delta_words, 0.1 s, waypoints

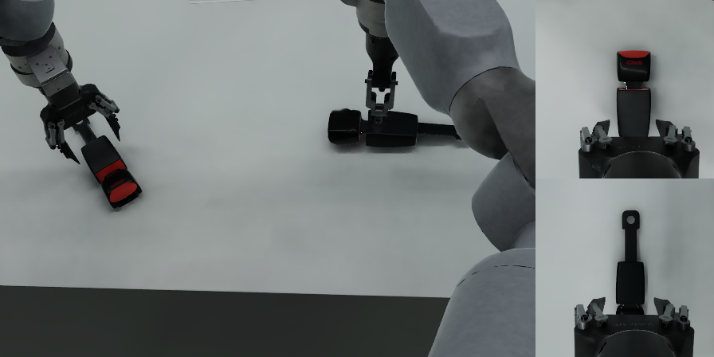R 28 800 647, -7 100 2, -17 1 -99, 73. L -417 838 657, 2 100 -4, -85 -1 -53, 70. Camera 862, -14 82 56, 99 17 0

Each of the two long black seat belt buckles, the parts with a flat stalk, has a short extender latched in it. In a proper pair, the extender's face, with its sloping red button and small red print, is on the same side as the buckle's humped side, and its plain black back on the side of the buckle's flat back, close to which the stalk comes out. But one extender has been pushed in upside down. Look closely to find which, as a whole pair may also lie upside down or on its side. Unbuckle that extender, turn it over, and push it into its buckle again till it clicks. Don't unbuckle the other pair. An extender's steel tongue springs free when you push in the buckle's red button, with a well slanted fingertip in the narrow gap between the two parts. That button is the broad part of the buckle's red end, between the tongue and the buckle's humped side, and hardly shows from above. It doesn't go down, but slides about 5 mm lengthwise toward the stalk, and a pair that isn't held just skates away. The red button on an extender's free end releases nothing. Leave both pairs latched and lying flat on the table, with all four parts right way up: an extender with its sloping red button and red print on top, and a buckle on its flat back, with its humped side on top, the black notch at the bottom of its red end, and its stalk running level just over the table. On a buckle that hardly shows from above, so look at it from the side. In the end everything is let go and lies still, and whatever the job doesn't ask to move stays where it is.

R left 4 down 35 near 1 cw 1 open 1 L left 3 up 36 away 2 tipaway 0 open 1
